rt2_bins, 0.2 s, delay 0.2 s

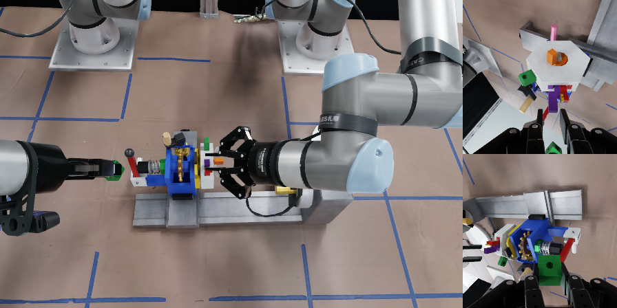R 594 -174 239, -38 49 -79, -19 -87 -45, 29. L 564 17 220, -34 -72 -61, 86 2 -50, 23. Camera 869 17 792, -49 6 -87, 2 100 5

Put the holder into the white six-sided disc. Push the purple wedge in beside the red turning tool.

0 128 128 128 128 128 128 254 128 127 129 128 127 128 254
